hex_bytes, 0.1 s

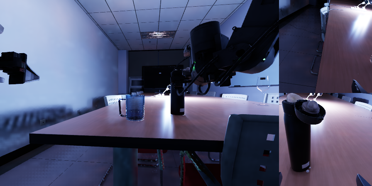R 202 -30 448, 30 10 95, 95 -6 -30, 87. L -296 -27 310, 4 13 99, 100 -7 -3, 87. Camera 118, 0 2 100, 100 0 0

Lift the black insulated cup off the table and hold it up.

7F56EF8C375580680D000800800800800800800000
